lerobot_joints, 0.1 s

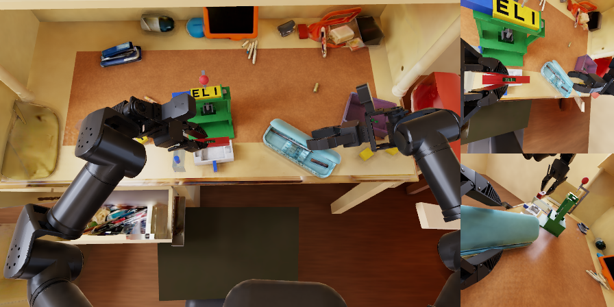R joints -53 -45 49 -72 -58 57 61, 504 -169 60, 3 88 -47, 58 -39 -71, 82. L joints -48 44 -39 -107 4 50 -79, 484 127 124, 4 -60 -80, -100 -7 0, 19. Camera 150 58 974, 33 -1 -94, -2 -100 0
{"right_j1.pos": -53.0, "right_j2.pos": -45.5, "right_j3.pos": 48.6, "right_j4.pos": -72.1, "right_j5.pos": -58.3, "right_j6.pos": 57.3, "right_j7.pos": 60.7, "right_grip.pos": 87, "left_j1.pos": -47.9, "left_j2.pos": 43.8, "left_j3.pos": -38.8, "left_j4.pos": -107.5, "left_j5.pos": 4.0, "left_j6.pos": 49.9, "left_j7.pos": -79.2, "left_grip.pos": 20}

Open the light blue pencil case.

{"right_j1.pos": -52.9, "right_j2.pos": -45.5, "right_j3.pos": 48.6, "right_j4.pos": -72.1, "right_j5.pos": -58.3, "right_j6.pos": 57.3, "right_j7.pos": 60.7, "right_grip.pos": 87, "left_j1.pos": -47.9, "left_j2.pos": 43.8, "left_j3.pos": -38.8, "left_j4.pos": -107.5, "left_j5.pos": 4.0, "left_j6.pos": 49.9, "left_j7.pos": -79.2, "left_grip.pos": 0}
